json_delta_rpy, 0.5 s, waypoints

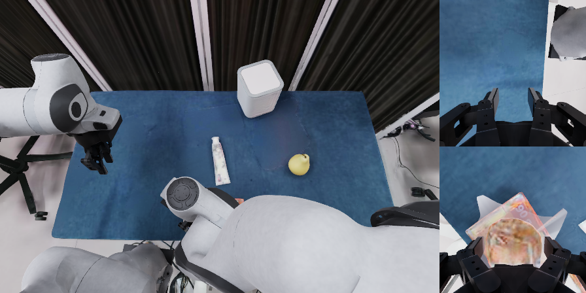R 187 94 58, -1 1 -100, 88 -48 -1, 80. L 287 380 186, -43 -4 -90, -90 -9 43, 40. Camera 116 -1 863, 36 6 -93, 10 -99 -2

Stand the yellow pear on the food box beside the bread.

{"right": {"position": {"x": 11.0, "y": -21.0, "z": 54.0}, "rotation": {"roll": -0.4, "pitch": -0.4, "yaw": -0.2}, "grip": 0.89}, "left": {"position": {"x": 0.0, "y": 0.0, "z": 0.1}, "rotation": {"roll": 0.0, "pitch": -0.1, "yaw": 0.0}}}
